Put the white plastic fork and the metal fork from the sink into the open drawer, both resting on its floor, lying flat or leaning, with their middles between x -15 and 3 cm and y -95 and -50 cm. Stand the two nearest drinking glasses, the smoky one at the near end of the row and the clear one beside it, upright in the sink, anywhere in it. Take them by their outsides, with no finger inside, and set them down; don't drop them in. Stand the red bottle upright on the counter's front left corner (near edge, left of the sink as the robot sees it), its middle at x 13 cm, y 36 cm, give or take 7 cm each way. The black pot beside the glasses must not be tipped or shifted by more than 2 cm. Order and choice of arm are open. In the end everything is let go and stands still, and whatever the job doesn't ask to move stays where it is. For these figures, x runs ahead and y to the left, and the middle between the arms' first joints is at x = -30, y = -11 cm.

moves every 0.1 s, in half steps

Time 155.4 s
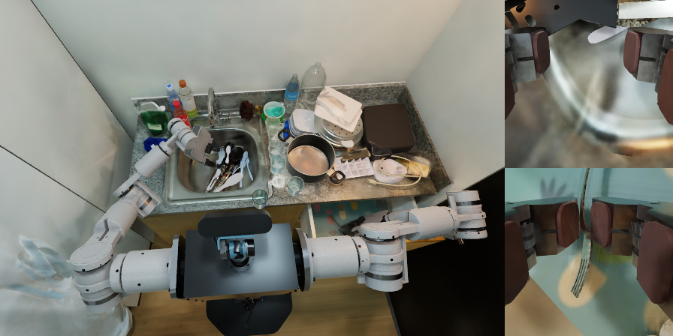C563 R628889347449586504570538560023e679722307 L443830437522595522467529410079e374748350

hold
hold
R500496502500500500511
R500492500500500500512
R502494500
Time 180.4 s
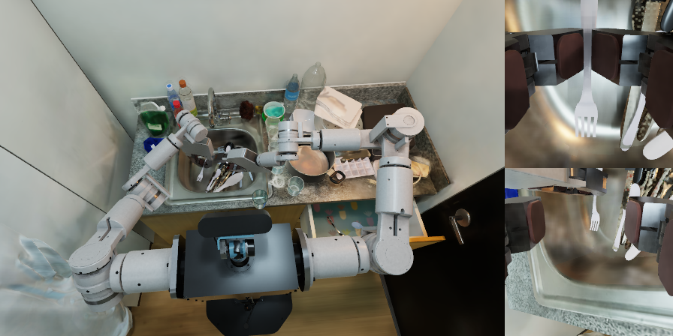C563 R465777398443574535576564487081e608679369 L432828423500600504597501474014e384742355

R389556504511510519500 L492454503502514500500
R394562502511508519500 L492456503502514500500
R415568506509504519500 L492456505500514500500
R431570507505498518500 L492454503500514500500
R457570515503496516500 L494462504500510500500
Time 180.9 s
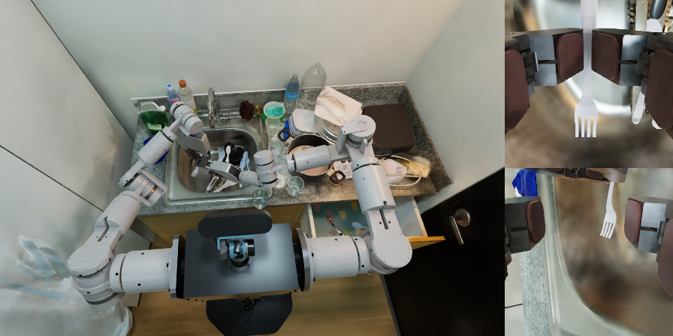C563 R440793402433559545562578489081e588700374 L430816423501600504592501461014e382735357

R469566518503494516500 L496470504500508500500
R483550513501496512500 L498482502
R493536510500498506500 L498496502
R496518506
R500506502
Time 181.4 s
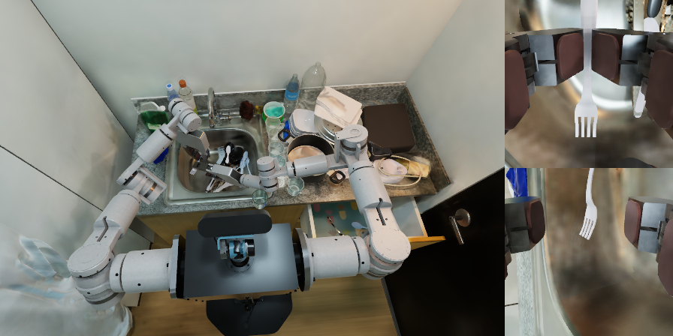C563 R434805405426552543555583492081e590717374 L429812424501600505591501458014e382733358

hold
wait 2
R489510509500500500494
R477520516500500500494
R466528522
R460532525
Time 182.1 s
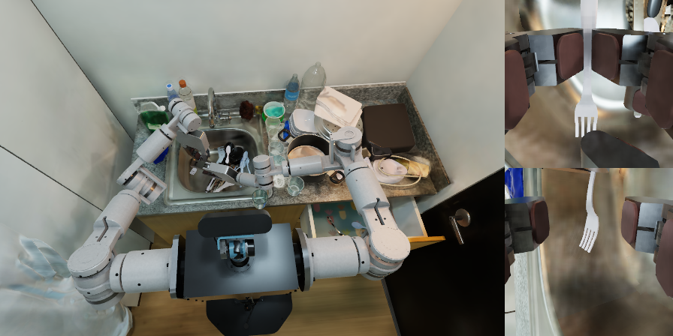C563 R429809410426552543554584492074e586720373 L429812424501600505591501458014e382733358

R462532525
R466530524
R468526520
R468524520
R473520518
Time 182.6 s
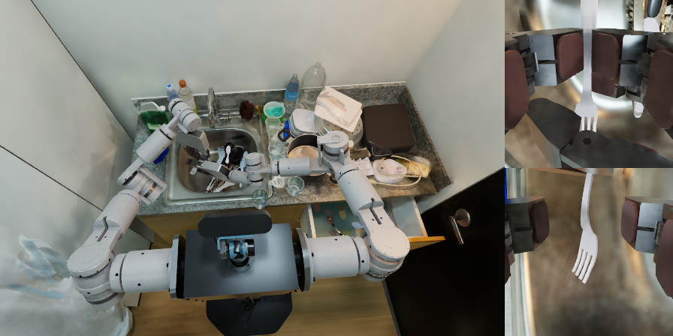C563 R421815415426552543554584492074e577724371 L429812424501600505591501458014e382733358

R477518516e479522490
R479514510500500500468e485524491
R485512507498500502468
R492506503500500500488
R498502502500500500490
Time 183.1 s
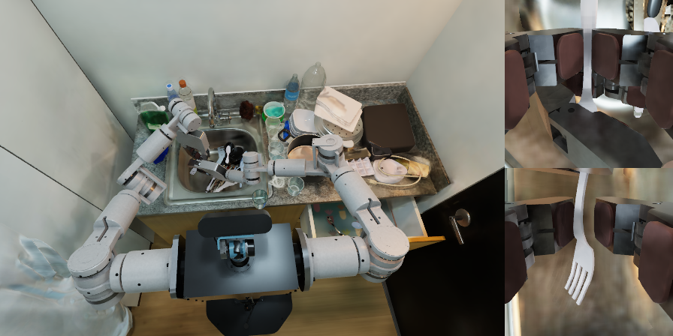C563 R417819418426552543554584492030e573727369 L429812424501600505591501458014e382733358

R498498498500500500496
R502500502500500500494
R500498500500500500495e506514498
Re506516496
hold
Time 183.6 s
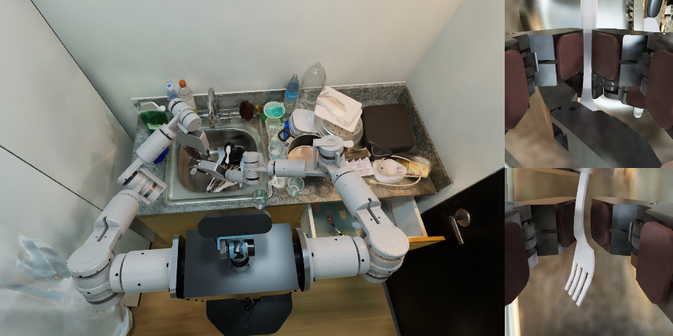C563 R417819418427552543555583492023e574729369 L429812424501600505591501458014e382733358

hold
R500498500500500500495
R500498500500500500495
hold
hold
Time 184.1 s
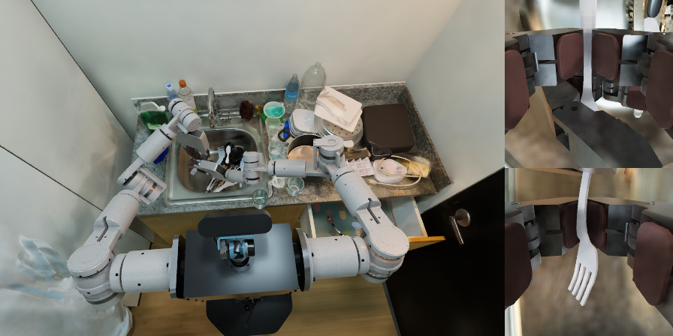C563 R417819418426552543555583492018e574729369 L429812424501600505591501458014e382733358

hold
hold
L500498500500500500514
L500498500500500500514
hold
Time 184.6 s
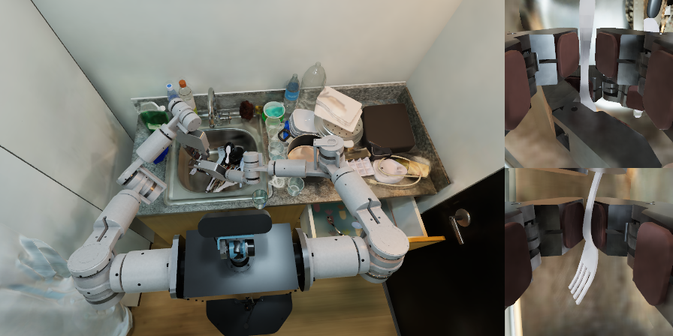C563 R417819418426552543555583492018e574729369 L429812424501600505591501458022e382732358

hold
L502484502
L502468504
L491460509500500500489
Re506514496 L481456515502500500490
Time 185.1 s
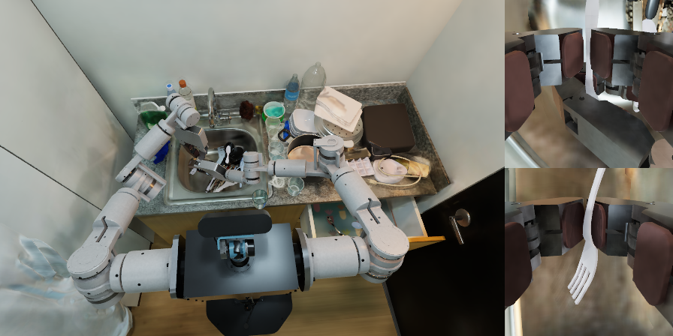C563 R417819418426552543555583492018e574729369 L428807425501600504591501458019e382729359

R504496496496498496500e502484504 L471456518
R509494493493496491500 L460458519e498476504
R511488493493492487500 L467468516e504484502
R515486493489490483500 L479480510
R516482495489492483500 L492490505
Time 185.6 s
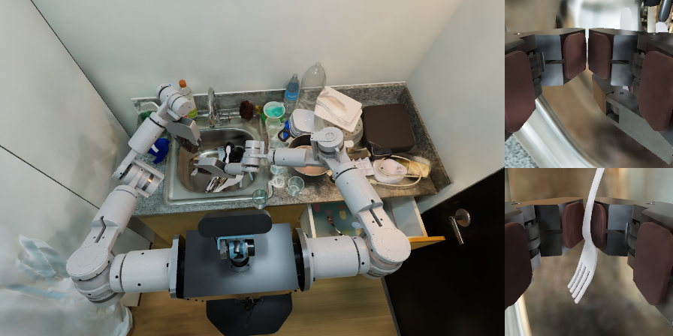C563 R419817415430563533564576489018e571714371 L420797429501600505591501458016e381723360

R515482493489492485500e506486502 L498496502
R513486489489492485500e508514501
R513484491487494487500
R509482487487490485500 Le514506499
R511484489487492485500 Le516508499
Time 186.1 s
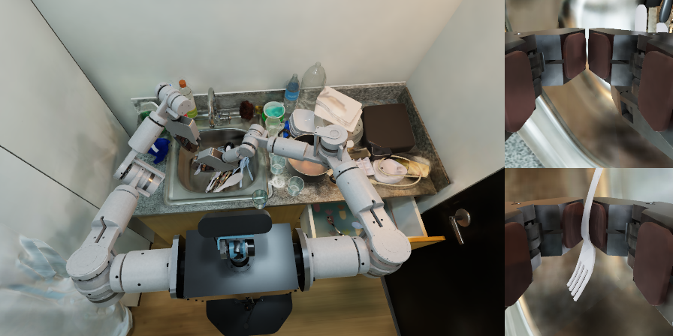C563 R424815413439576522575564487018e570712371 L420796429501600506591502458016e382723360

R507484486487492487500 L504500498
R507484484489490487500
R505488488491494491500
R501492490494496494500
R498496494
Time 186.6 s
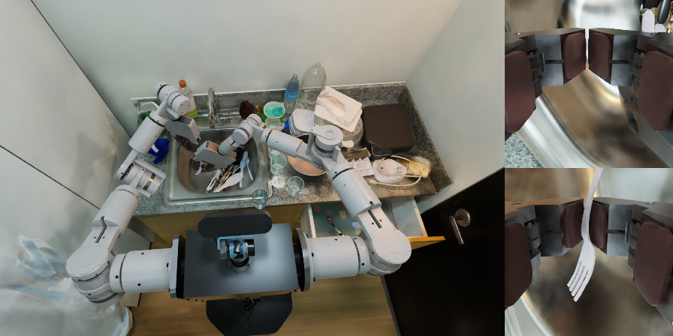C563 R427813410447584512583554486018e563710369 L420796429501600506591501458016e383723360

R496496496e496510498
R498498496e502512500
R496496496
hold
hold
hold
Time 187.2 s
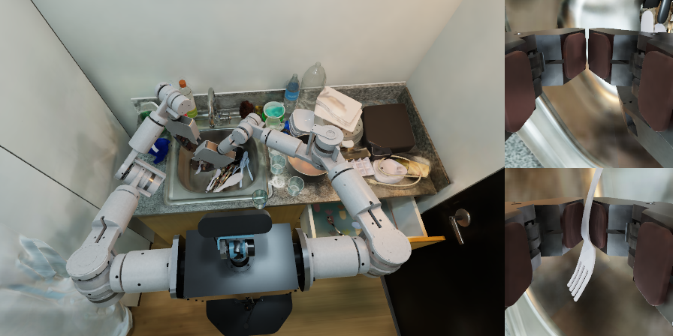C563 R426811410447584511583554486018e562710369 L420796429501600506591501458016e383724360

hold
hold
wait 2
R512486495500498500500
R525472490502496498500
R545448485506492498500
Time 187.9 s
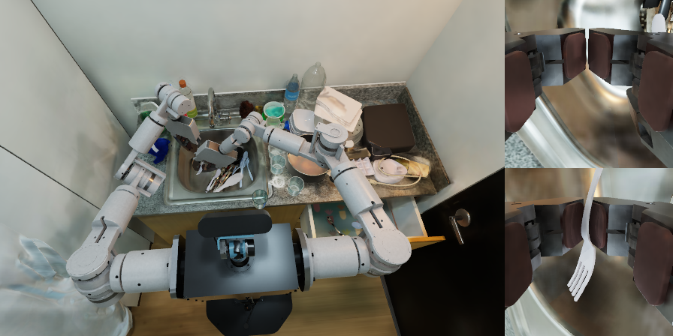C563 R430807407447584510583554489018e567707370 L420796429501600506591501458016e383724360

R562428479508490497500
R574420479508490497500
R576416478508488497500e579444510
R584420478508488497500
R584424476510488497500
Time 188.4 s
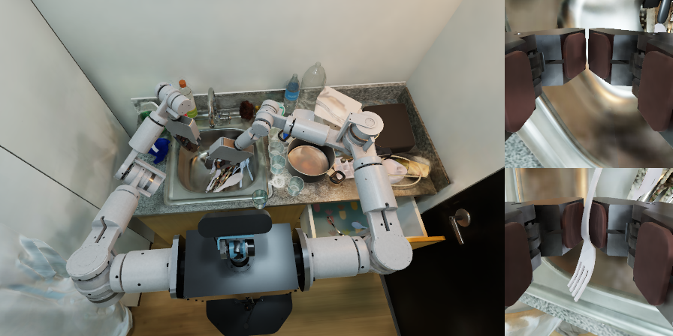C563 R450787400449585511586551503018e589692373 L420796429501600506591501458016e383724360

R596432475510486495500 Le512504499
R604438474510484495500 Le512504499
R614448477512484497500 L504502498
R622454475512484497500
R628464476512484495500 L498498500498506502540
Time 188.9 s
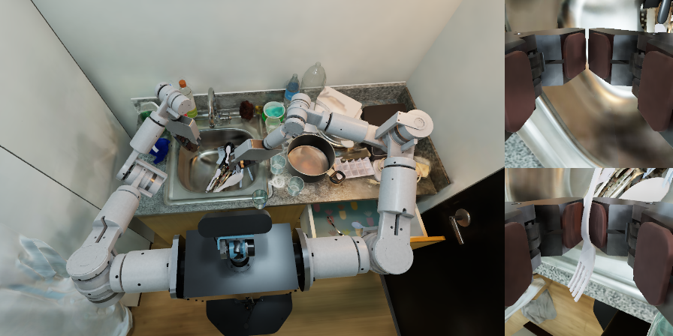C563 R480772391451586512586546522018e616682367 L420796429501600505590501457032e384724360

R628470476512484495500 L498496500498514502540
R628472474512484495500 L498492498498524504540
R630472474512484495500 L496490498498534506537
R630472476512484495500 L498490498498540506516
R628474476512486495500 L498488496497542508500
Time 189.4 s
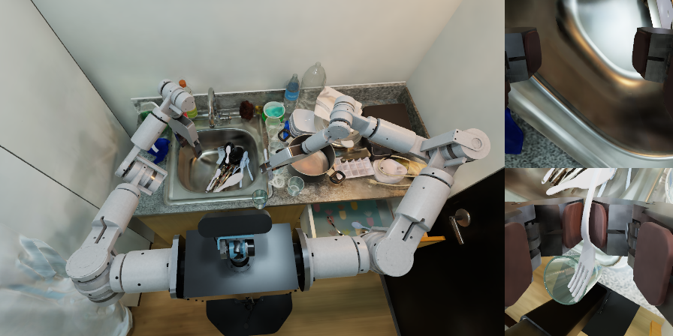C563 R512766383453587513583538541018e644679354 L419795428498600503576503435093e385719361

R629478470510486497500 L496488496497542508500
R627482463508484497500 L496488496495544508500
R626488457506486498500 L496488496495544508500
R624492453506488500500 L498486496497544508500e522488502
R620500447504488502500 L496488496497544508500e520494500
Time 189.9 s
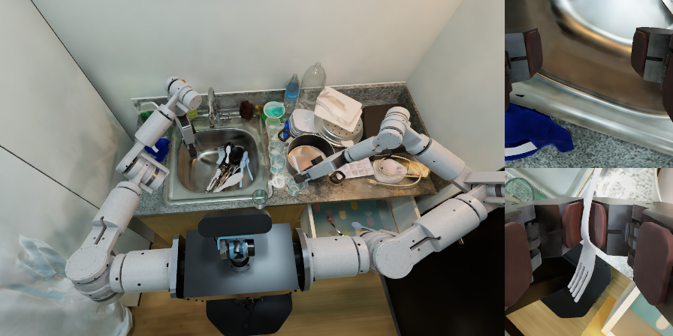C563 R548762370453587513575532558018e671686322 L418792426491600501537505407093e389713362

R619506441502488502500 L500488494495542508500
R617510439502490502500e551546351 L498488496495542508500
R611512434502490504500e538572364 L498488496497544508500
R609510434502490504500 L496488496497544508500
R609512434500490504500 L496488496496544506500
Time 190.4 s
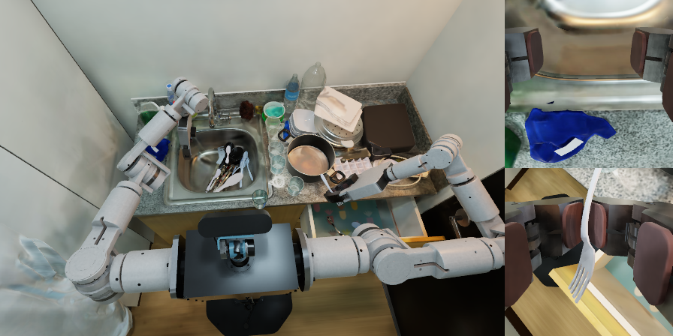C563 R580766351451587507566532568018e683701286 L417789425485599503495502400093e391711362

R607524438500490504500 L498488502499544508500
R603538440502490504500 L497490510503544510500e506524498
R584570452500492504500 L499492516507544511500e504536498
R565596465500496504500 L502494520509542511500
R538616477e475566436 L498492522511542511500
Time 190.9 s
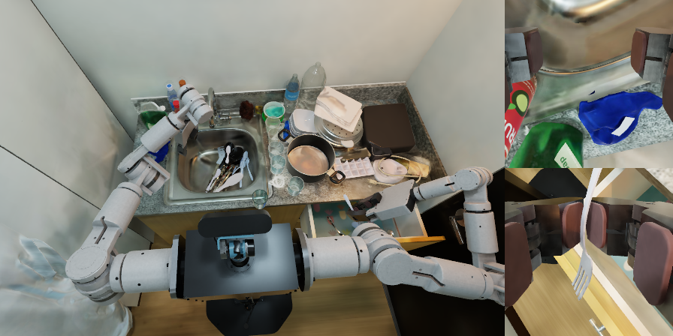C563 R603781338449586504559532574018e680721264 L417786429479597514457504410091e390715362

R515628491e478550452 L496492522511542511500
R502632498 L496492522509542513500e490544493
R498634500 L496492522509542513500e495552492
R498634500 L504496520509542509500
R498632500 L498494522511542511500
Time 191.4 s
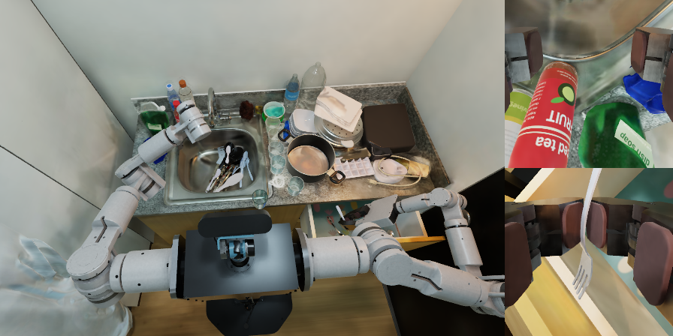C563 R605817338448586504559533574018e676728254 L416783435479592532424505436091e384724360

R498628504494504502500 L494492522511540511500e475544488
R499624508492508501500 L497492520509536509500e481548487
R501624512494508500500 L501498514506528506500
R499622516496510500500e477592514 L497496512506524506500
R497620520496510500500e461610509 L495496510506516504500e497532490
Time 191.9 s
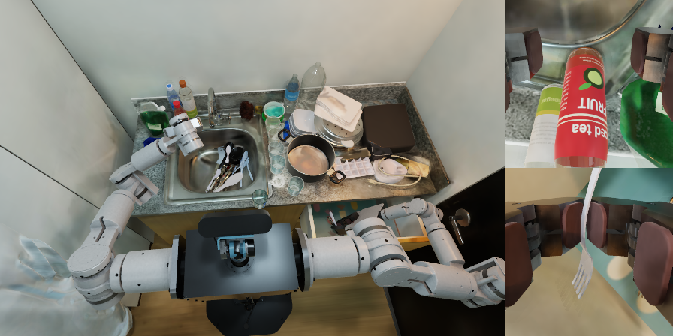C563 R605855341449586503565536567018e674740260 L415782440483587546406501465091e377731358

R492618523496510502500 L496496506504508502500e513536491
R494606522496510502500 L504502500
R493594517496510502500
R493572514498506502500
R495552510 Le520518496
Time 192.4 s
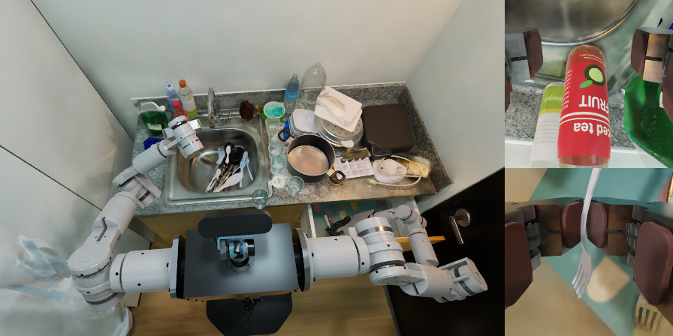C563 R605880345448585504569539561018e665760264 L415781441484586548405500468091e378736357

R498542506 Le525522494
R498538504498502500500
R498530504
R498526506
R500514502
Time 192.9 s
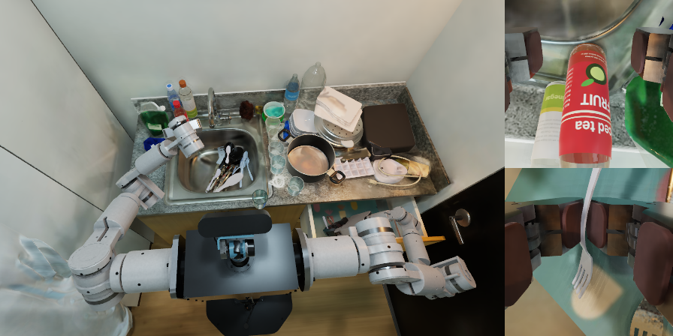C563 R604889346448585504569539560018e661765266 L416781441484586548405501468092e380738356

Le514512497
R500500500500500500506 Le514512497
R500500500500500500506
hold
hold
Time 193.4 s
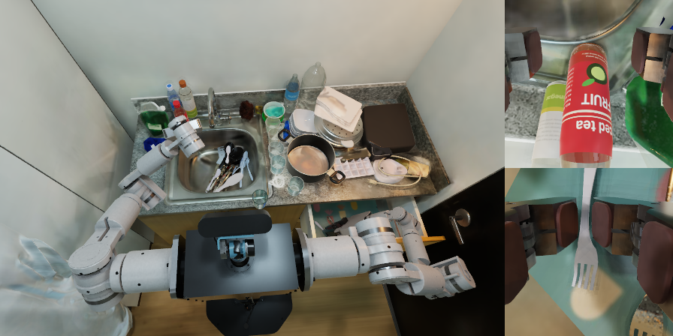C563 R604889346448586504569539560023e661765266 L416781441485586548405501468092e382739356

R500494502500500500511
R500490500500500500512
R500494500
hold
hold
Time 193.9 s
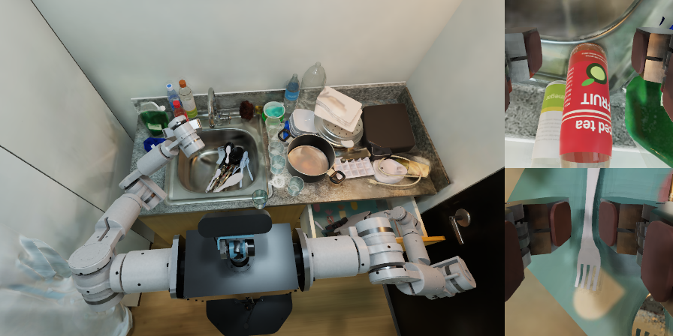C563 R604888346448585503569540560035e661765266 L416781441485586548405501468092e382739356

hold
hold
hold
hold
hold
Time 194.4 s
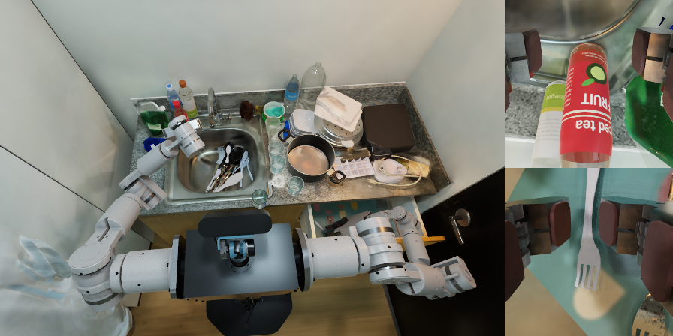C563 R604888346448585503569540560035e661765266 L416781441485586548405501468092e382739356

hold
hold
hold
hold
hold
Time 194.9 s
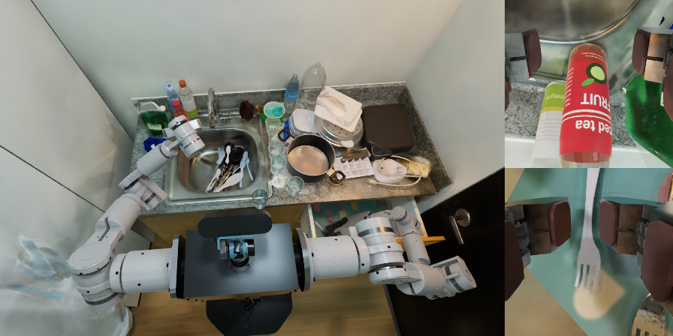C563 R604888346448585503569540560035e661765266 L416781441485586548405501468093e382739356

hold
hold
hold
hold
hold
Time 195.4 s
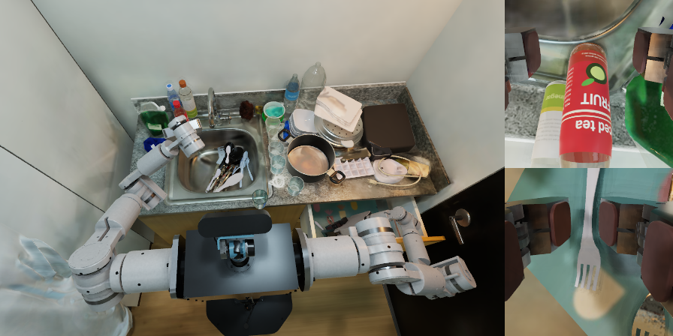C563 R604888346448585503569540560035e661765266 L416781441485586548405501468095e382739356

hold
hold
hold
hold
hold
